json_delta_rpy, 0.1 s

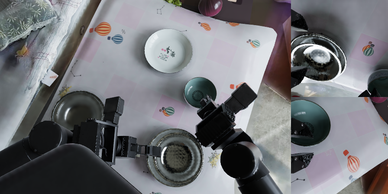R 443 -135 54, 52 -1 -85, -33 -92 -19, 4. L 207 -8 88, 17 -55 -81, 31 -76 58, 41. Camera 167 -12 902, 23 10 -97, 41 -91 0

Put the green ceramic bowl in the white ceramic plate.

{"right": {"position": {"x": 4.1, "y": 5.4, "z": 7.9}, "rotation": {"roll": -0.3, "pitch": 0.2, "yaw": -0.1}, "grip": 0.00}, "left": {"position": {"x": -1.0, "y": 10.2, "z": 9.8}, "rotation": {"roll": -0.3, "pitch": 0.4, "yaw": -0.1}, "grip": 0.98}}
